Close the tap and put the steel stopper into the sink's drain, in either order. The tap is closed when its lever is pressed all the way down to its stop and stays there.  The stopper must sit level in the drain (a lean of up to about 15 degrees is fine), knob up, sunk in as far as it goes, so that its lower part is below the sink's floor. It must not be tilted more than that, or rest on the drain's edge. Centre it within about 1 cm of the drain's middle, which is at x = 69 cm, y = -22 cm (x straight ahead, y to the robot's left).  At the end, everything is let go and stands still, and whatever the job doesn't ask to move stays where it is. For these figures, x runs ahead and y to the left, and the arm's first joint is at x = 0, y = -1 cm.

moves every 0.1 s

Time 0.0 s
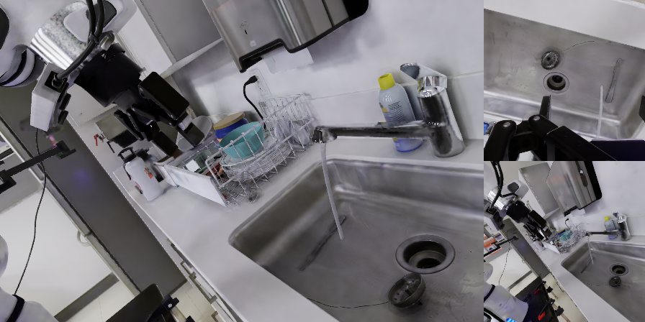C519 R463523355522597509430509571089e334447318

R508513501499496500460
R516525503498492500460
R530546505496485499460
R541561506494480499460
R548573506492476499471
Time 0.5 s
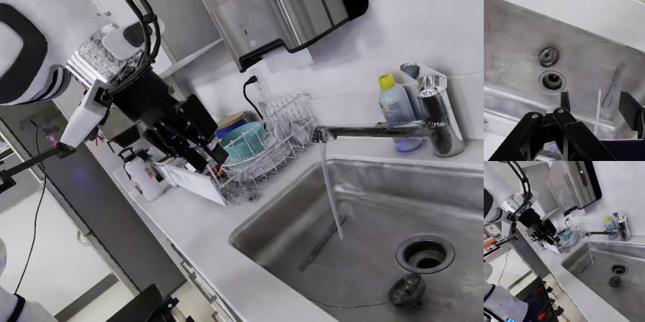C519 R470534358521597510422511561051e343444321

R552577505490475499480
R554579504490474498491
R555578504490474498500
R556577504490474498500
R557576504490474498500
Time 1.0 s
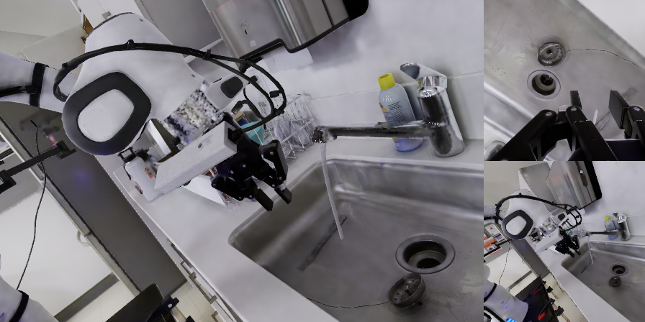C519 R484563361520598508407516534036e372441335

R557578503489474498500
R558579502489474497500
R557582501488474497500
R554584503489474497500
R550586502490475498500
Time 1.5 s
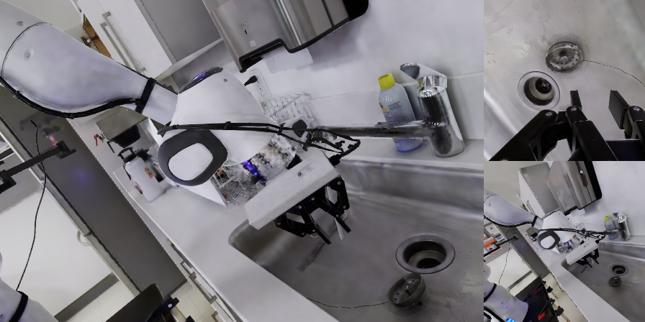C519 R499591363521598503402521501036e399451358

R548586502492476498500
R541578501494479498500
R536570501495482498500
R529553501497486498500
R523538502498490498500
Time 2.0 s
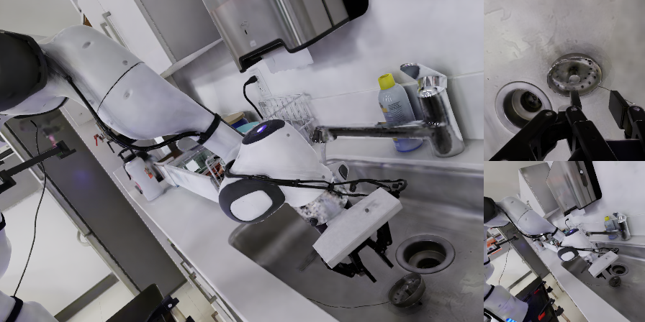C519 R508617363520598500404519478036e420469363

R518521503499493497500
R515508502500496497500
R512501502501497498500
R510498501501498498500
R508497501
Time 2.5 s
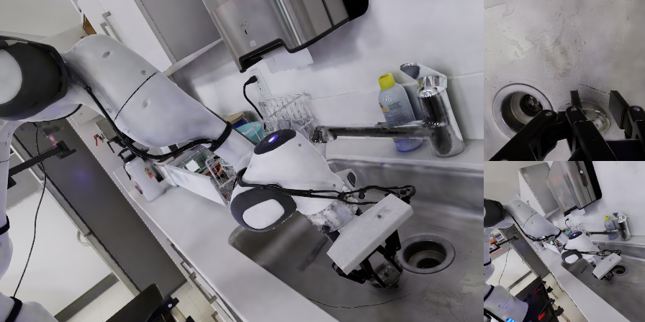C519 R511621364521598500405520474036e423474363

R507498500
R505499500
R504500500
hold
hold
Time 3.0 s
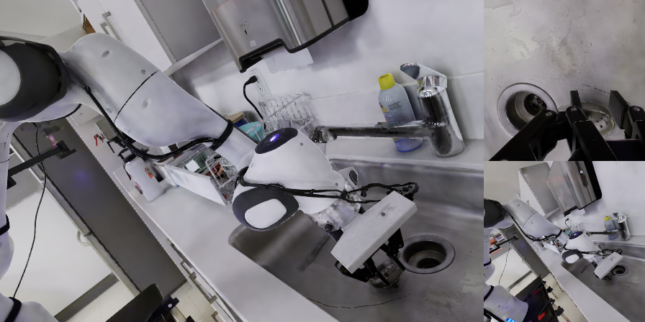C519 R512621364522598501406521473036e424474362

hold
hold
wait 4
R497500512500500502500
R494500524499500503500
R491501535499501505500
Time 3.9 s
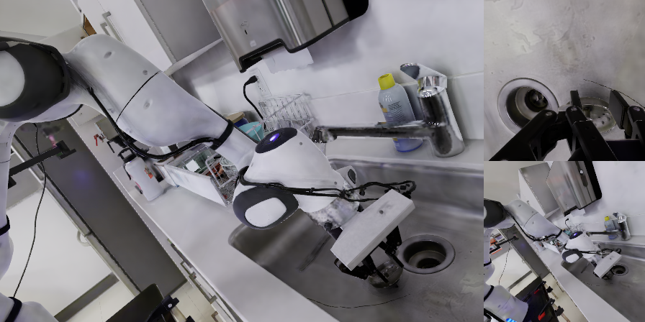C519 R512621367522598501406521472036e424474364

R488501541499502507500
R489501534499503506500
R492501525498503506500
R495501510498504504500
R497501500498503504500
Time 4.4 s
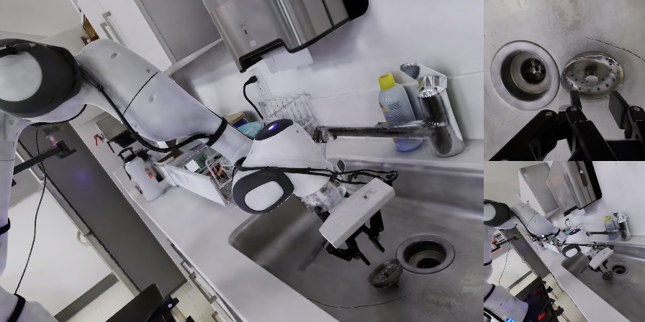C519 R509622380518598502405518473036e421475371

R498500495498503503500
R498500493498503503500
R497499495498503503500
R497499496498502503500
R498499497498502502500
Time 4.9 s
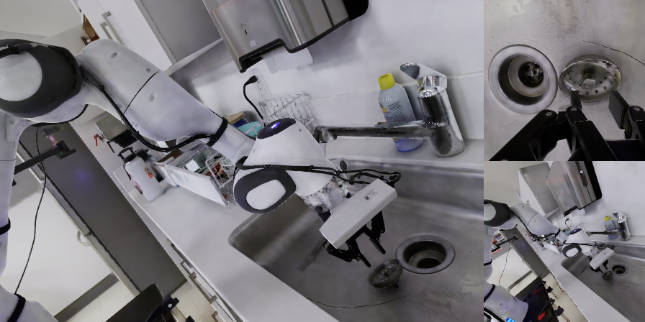C519 R509622379516599501405516474036e421475371

R498499499
hold
hold
hold
hold
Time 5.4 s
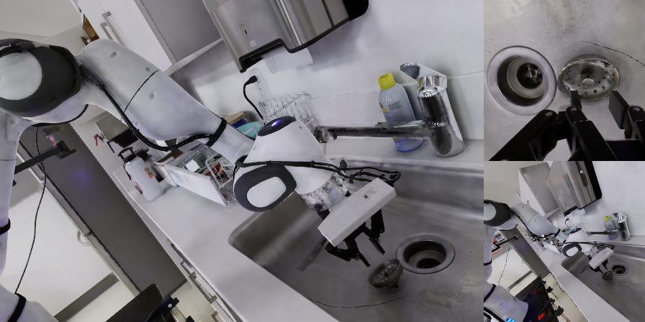C519 R509622379515599499404515475036e421475372

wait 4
R501510500
R502518500
R503523500
R506519501
R508517503
R510515504
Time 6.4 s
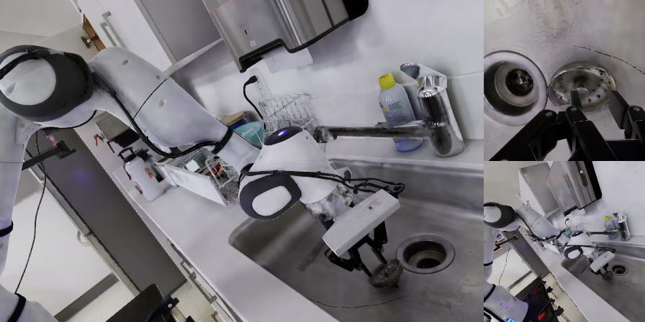C519 R507628378513599498404512474036e423479373

R510513505502500497500
R510513505502500497500
R510513505502500497500
R510512505502500498500
R509512504502500498500
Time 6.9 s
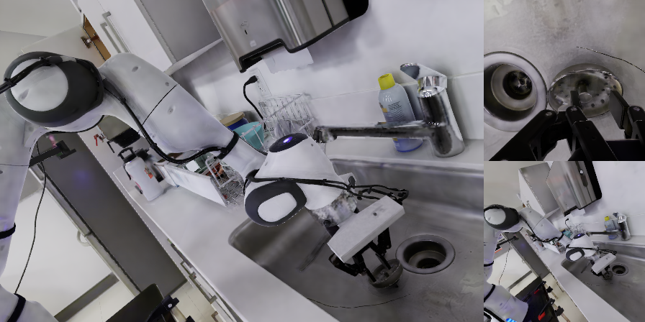C519 R508632378513599497404512474036e424482373

R509509504502500498500
R508506504502500497464
R508504504502500497464
R507502505502500497467
R507502504502500498477
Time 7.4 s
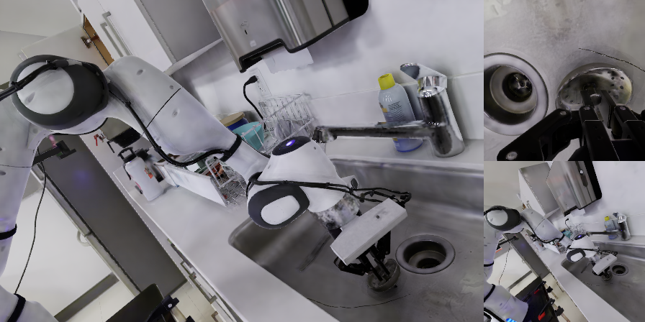C519 R509633378514599497404512474016e425484373

R506502504502500498484
R506502503502500498485
R504501502502500499485
R502501501
hold
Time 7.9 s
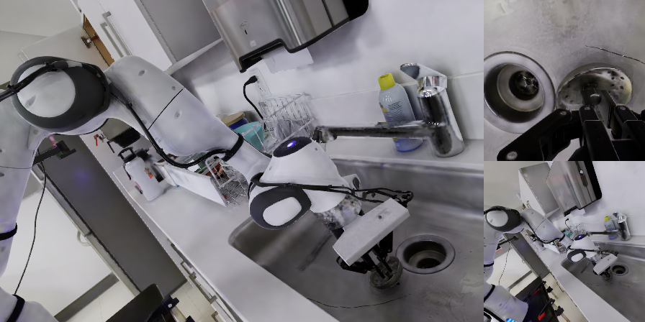C519 R511633379515599500404515476016e426484372

hold
hold
R498501500
R498501500
hold
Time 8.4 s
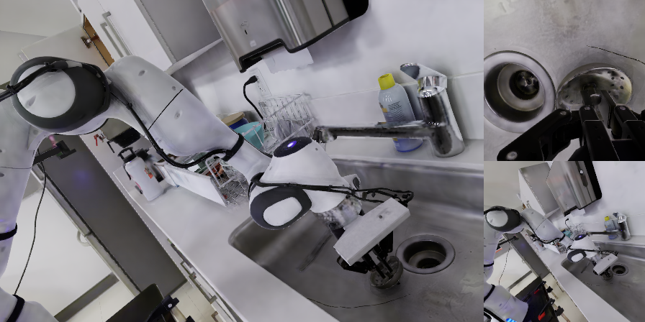C519 R511633379515599500404515475016e427484371

hold
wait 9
R503488502504502502490
R508475504508503504490
R522471510515505507490
R535466514520507510490
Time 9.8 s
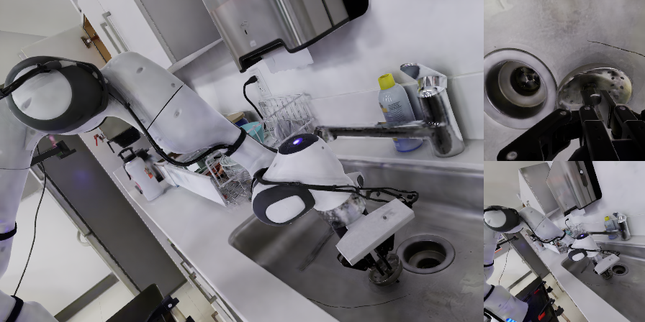C519 R512632381511599506403512479016e428484368

R549468517524508510490
R556474518525508510490
R558487520525508510490
R558501521525508510490
R547514518520506508490
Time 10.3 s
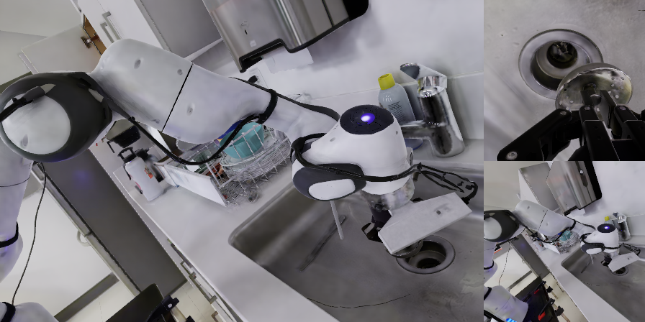C519 R527625387500594535400502493016e435490354

R536520514515504505490
R525516509508502503490
R517506508505500501490
R513497507
R511490505
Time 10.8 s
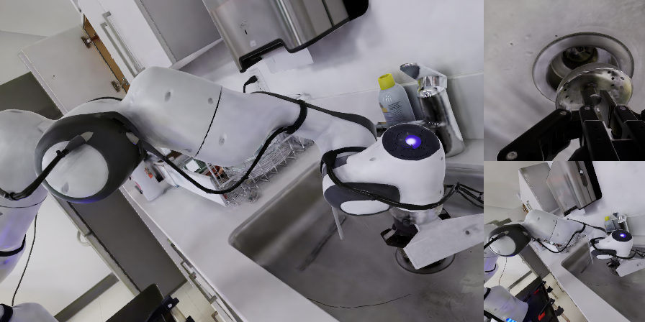C519 R533633389498590543400499496016e439503350

R509488502
R507489500
R505491499
R502495498
R500499498
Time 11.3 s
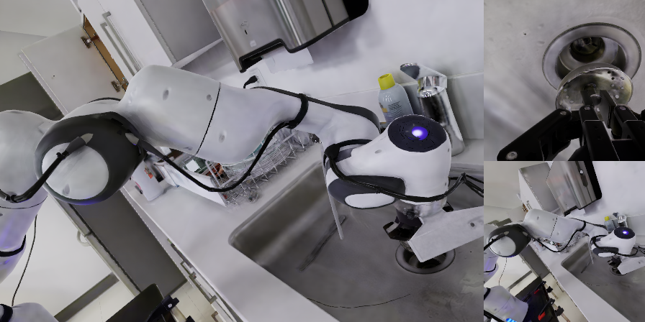C519 R535630390497589545400500495016e440504350

hold
R498501499
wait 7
R499510500494500506490
R498518501490500512490
R501525503489500512490
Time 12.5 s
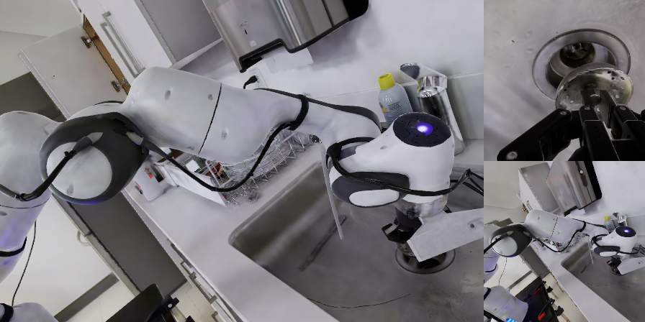C519 R533632389490591541400492494016e440506351

R506528505491501509490
R509528504493501506490
R509522501496502503490
R510517499497502502490
R510513499
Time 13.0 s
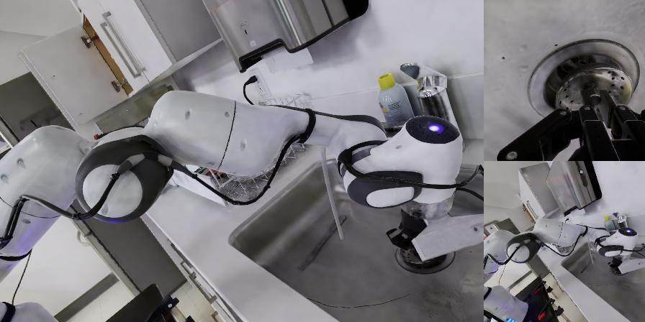C519 R533639391484593535401485495016e441517355

R507512499
R506513500
R506513500
R505512500
R504510500
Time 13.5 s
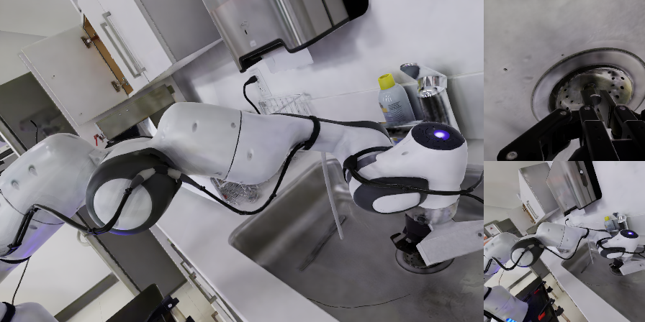C519 R534643391484593534401485495016e441522355

R504507499499501500519
R504504500499501500519
R504503500499501500519
R504502500499501500510
R504501500
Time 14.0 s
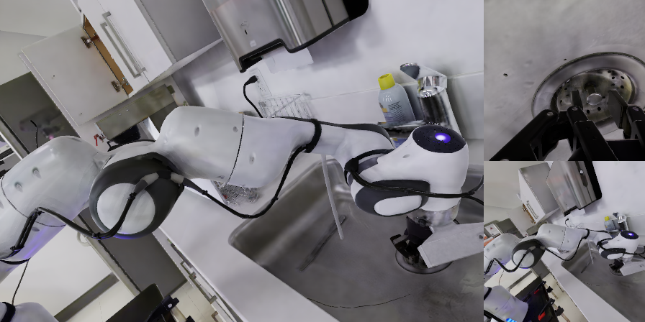C519 R534644390484593534401485495035e441523355

R503501500
R502501500
hold
hold
hold
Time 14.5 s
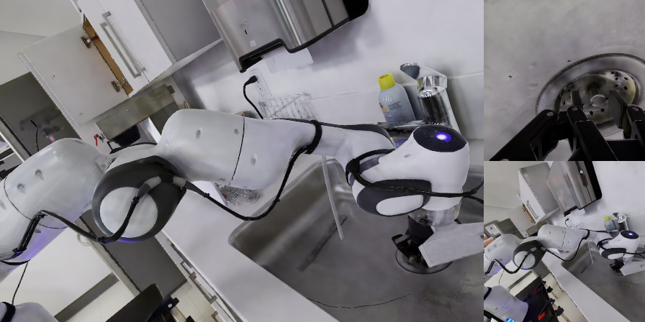C519 R534645390484593533401485496035e441524355

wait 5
R501486497
R502472494
R504451490501501500500
R503434485502502500500
R498420483504505499466
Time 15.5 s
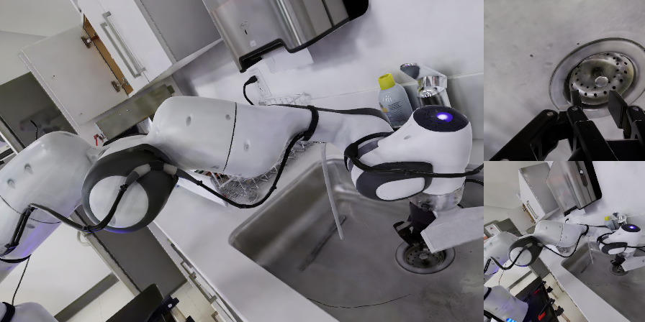C519 R539634389487593534401487497033e440517353

R492413483506508498466
R486410487508512497469
R482409492511515496479
R479410495512517495489
R477411495512518494500
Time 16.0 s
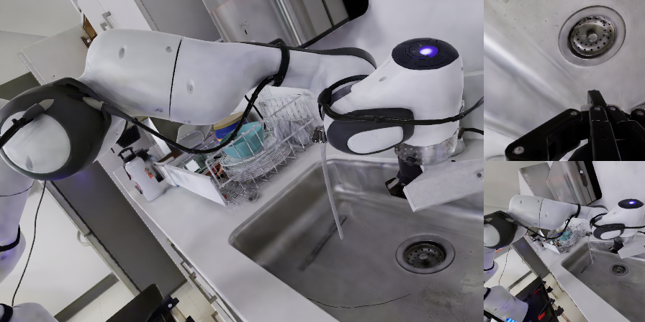C519 R542603385497590544401492511000e436491348

R479412496512518494500
R481413497511518493500
R488415503511518493500
R495417508510518493500
R505422516510518494500
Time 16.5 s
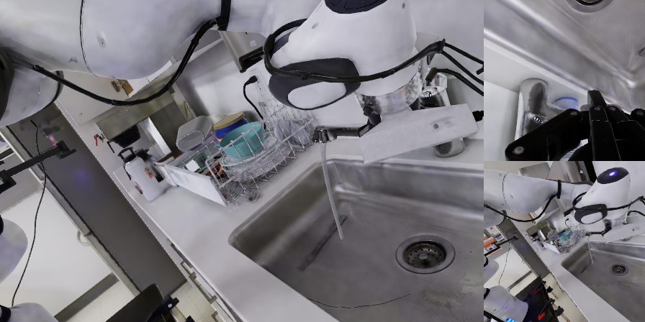C519 R543571386514582555405497530000e424470345

R514427521509517494500
R523434527509516494500
R531440531508515494500
R540448537507514495500
R547453540507512495500
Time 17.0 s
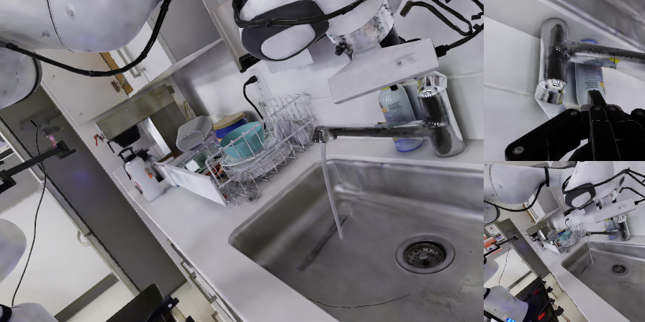C519 R553546397529576559411498545000e420465347

R547463538506510495500
R547474532505509496500
R540486522503507497500
R534493514501505497500
R525499506500504497500
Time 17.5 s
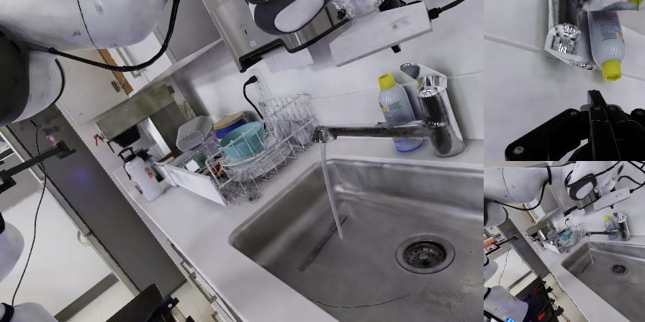C519 R564535409535571561414498551000e424471351

R518501501499503498500
R512502498499503498500
R509502497
R506501497
R506501497
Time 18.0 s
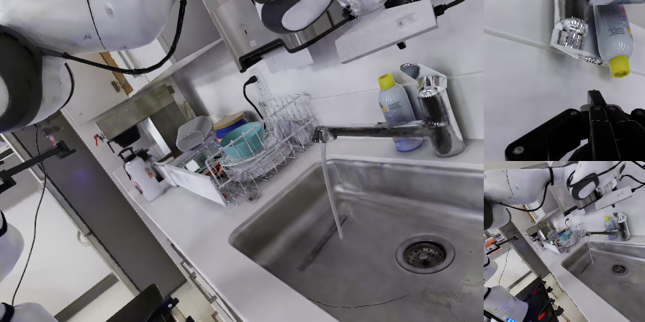C519 R566535409536571561415498552000e426473352

R505502497
R503502498
R502502499
hold
hold
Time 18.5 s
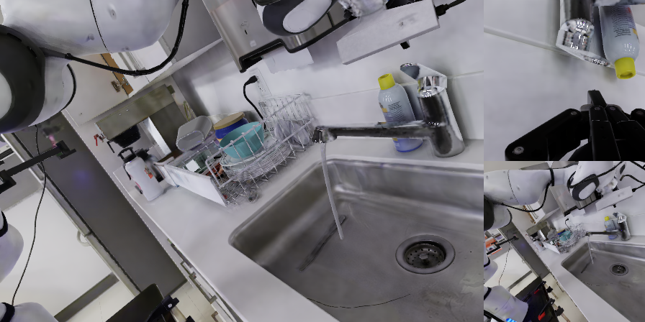C519 R568536409538571560416500554000e426474353

hold
hold
R502513501
R504526503
R499535500
R495537498
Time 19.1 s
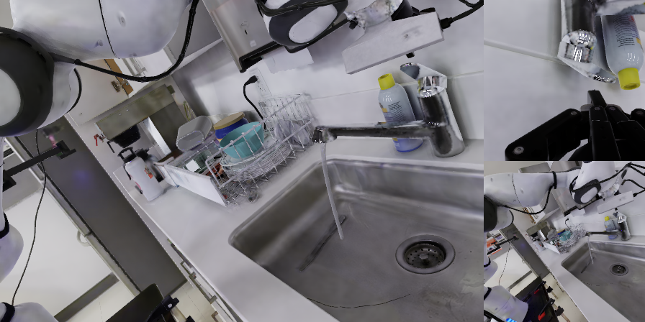C519 R568543408538572558416499555000e427476353

R493526499
R488520498502497499500
R484517496502497499500
R482518495502497499500
R483516495501497500500
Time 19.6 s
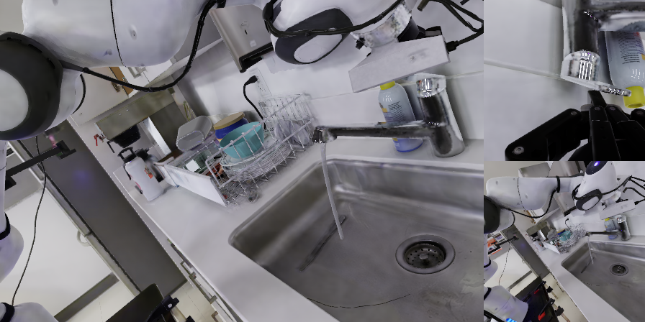C519 R568550407539571558417500556000e428477353

R482514496501497500500
R482512497501497500500
R482512497501497500500
R482512497501497500500
R482512497501497500500
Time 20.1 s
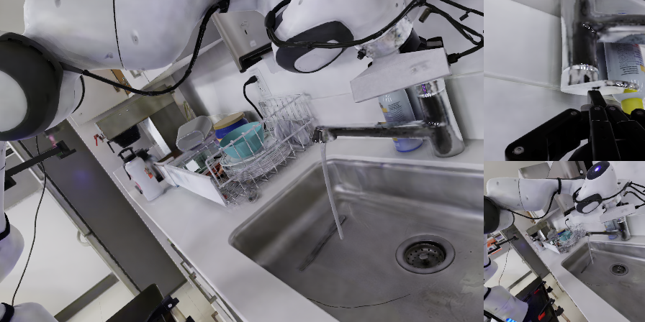C519 R567553406539572558417500555000e428477352

R482512497502497500500
R483509498502497500500
R484506498502497499500
R485504499
R485504499
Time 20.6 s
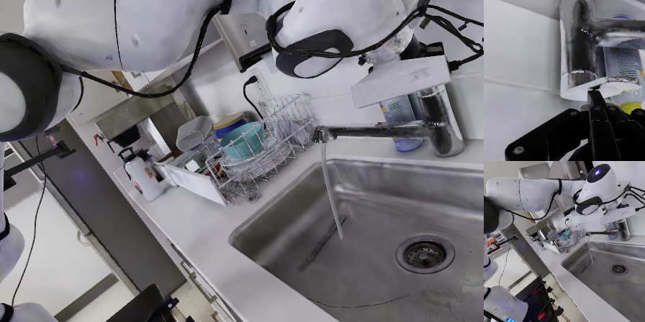C519 R566555406539571559417500555000e428477351

R485504499
R485504499
R485504499
R487505499
R490505500
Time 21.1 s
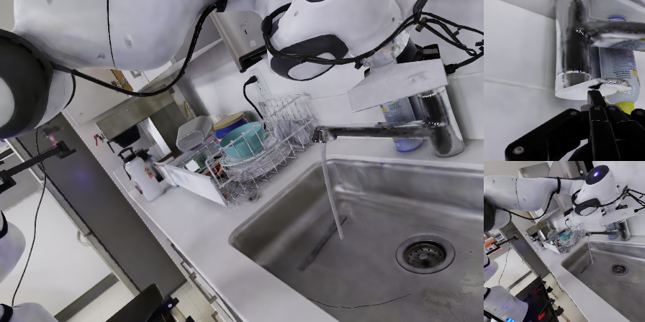C519 R563554405539570560416500554000e427474350

R494506500
R496506500
R499507500
R500507500
R500507500
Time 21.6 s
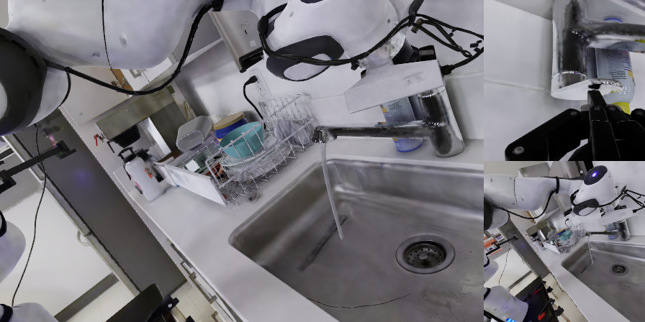C519 R562554405538570560415500553000e426473350

R500507500
R500507500
R500507500
R500507500
R500507500
R500507500
R498498498499500501540
R495488495499500501540
R489476488499500501540
R483463482499500501540
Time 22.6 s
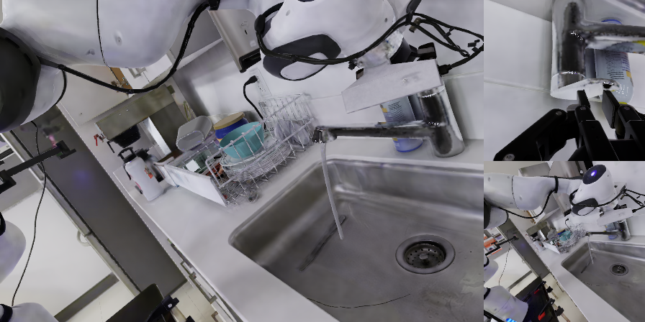C519 R561553404538570560416500554027e425471349

R480458476500500501540
R477456473500500501540
R480463476500499501540
R483471481500499501539
R490479490500499500529
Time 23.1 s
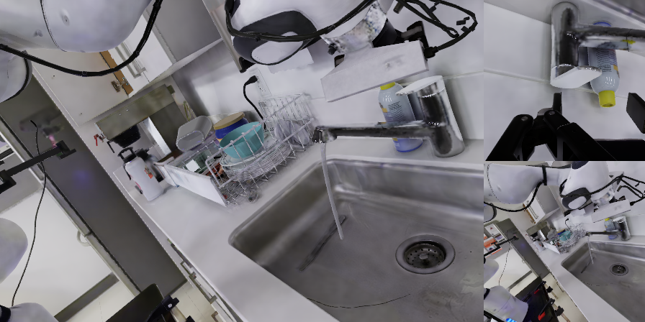C519 R554543395538571559416500554074e417462346

R496485496500499500520
R500487499501500500511
R503487500
R505486501
R506485501
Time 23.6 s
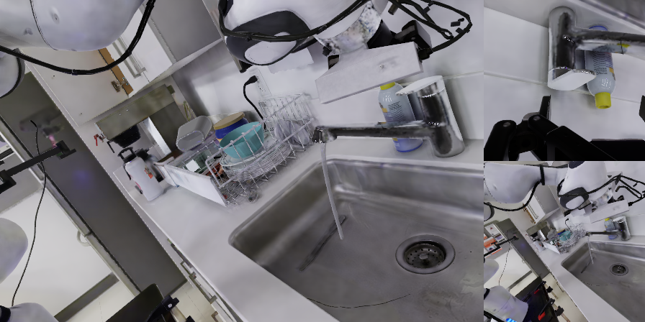C519 R552543394537572559416499553089e416461345

R506486501
R506489501
R505494502
R504499502
R503502503
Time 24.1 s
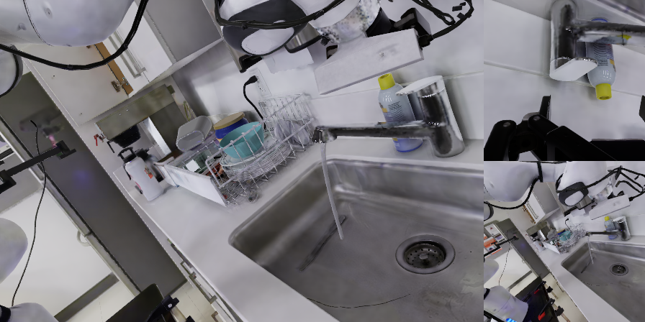C519 R553539394537571560415500553089e415460345

R502503502
R503503501
R503503500
R503503499
R503502499
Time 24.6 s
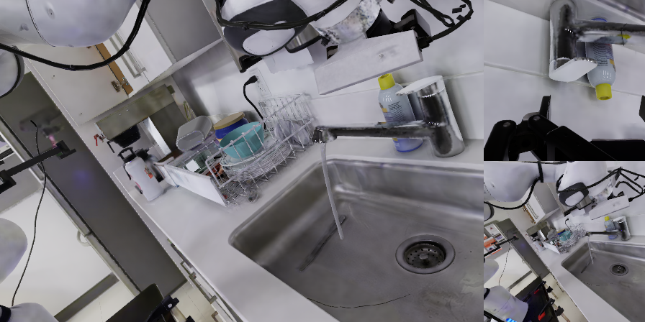C519 R553539395537571560416499554089e415460346

R502501500
hold
hold
hold
hold
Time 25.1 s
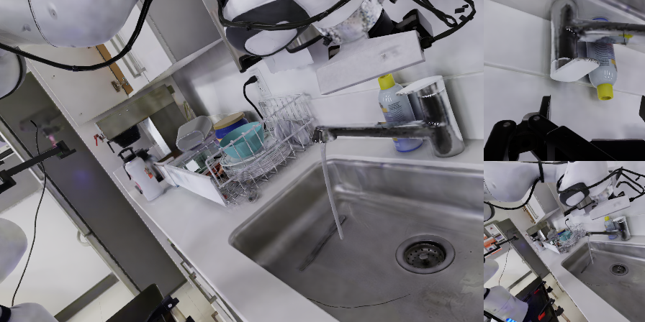C519 R553540395537571560416499554089e416461346

hold
hold
hold
hold
hold
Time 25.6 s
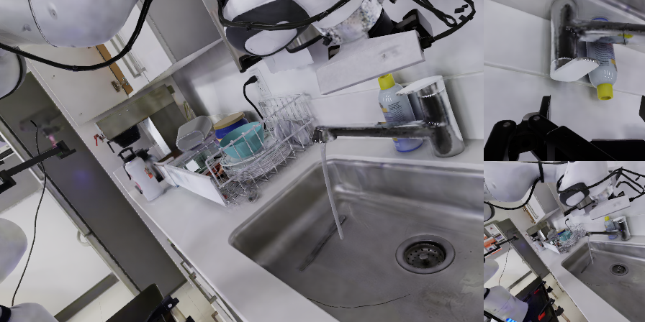C519 R553540395537571560416499554089e416461346

hold
hold
hold
hold
hold
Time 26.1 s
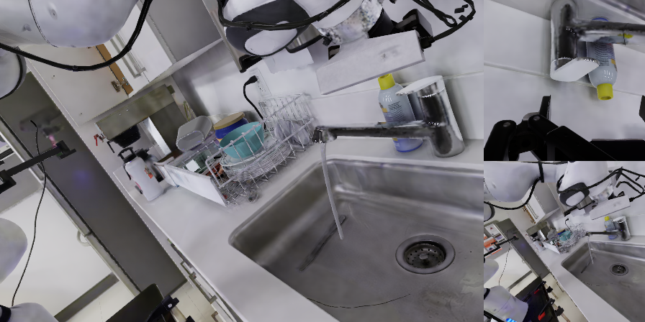C519 R553540395537571560416499554089e416461346

done
